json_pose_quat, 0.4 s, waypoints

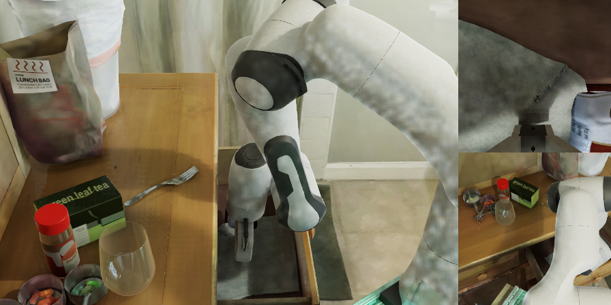R 453 95 -229, 17 -4 -98, 80 -57 16, 0. Camera -307 657 757, 65 -45 -61, -57 -82 0
{"arm": {"position": [0.453, 0.095, -0.229], "rotation": [0.056, 0.884, 0.458, 0.068], "gripper": 0.000}}

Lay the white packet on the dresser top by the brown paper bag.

{"arm": {"position": [0.458, 0.093, -0.236], "rotation": [0.056, 0.880, 0.465, 0.075]}}
